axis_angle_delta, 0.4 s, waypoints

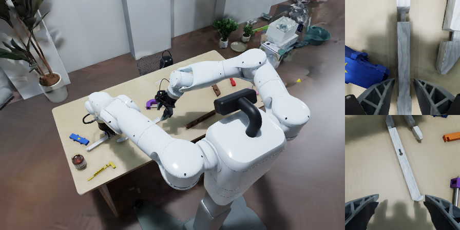R 459 75 116, 13 43 -89, 98 -16 6, 62. L 513 359 19, -2 0 -100, -96 -26 2, 25. Camera -277 364 1099, 56 -27 -78, -43 -90 0

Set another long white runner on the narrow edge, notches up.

right position: 2.3 9.5 -6.0; rotation: 0.15 -0.27 0.95 20.0; gripper: 6.2
left position: 0.0 0.0 0.0; gripper: 2.5
